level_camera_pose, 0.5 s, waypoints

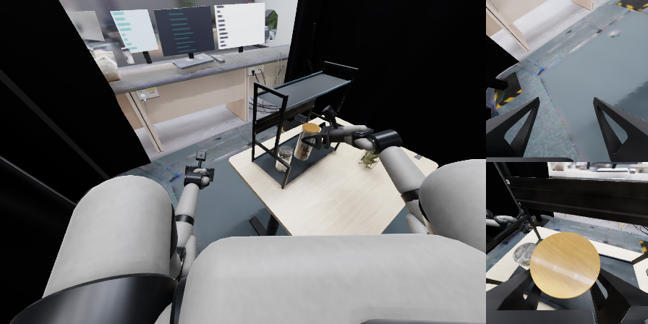R 261 391 531, -76 41 51, 57 2 82, 66. L -231 613 533, -15 65 74, 98 22 1, 89. Base. Camera 536, -1 71 70, 100 2 0
R565598383424541551557502582066 L442653383485565574598522501089 B500500500

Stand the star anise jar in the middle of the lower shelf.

R562601386425541552557502582026
